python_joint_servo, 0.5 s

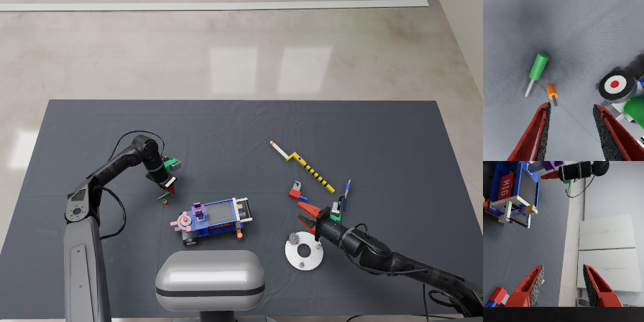R joints 26 91 -28 -66 -23 158, 353 -226 291, 65 68 -35, 39 10 91, 50. L joints -30 160 -119 -8 86 -4, 507 208 90, -25 -15 -96, -55 -79 27, 39. Camera 65 -30 1208, 45 -3 -89, -3 -100 2
right.servo_j([0.448, 1.594, -0.491, -1.144, -0.400, 2.749])
right.gripper.move(0.050)
left.servo_j([-0.521, 2.800, -2.070, -0.143, 1.493, -0.069])
left.gripper.move(0.039)

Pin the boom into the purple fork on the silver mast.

right.gripper.move(0.051)
left.servo_j([-0.509, 2.784, -1.988, -0.018, 1.456, 0.002])
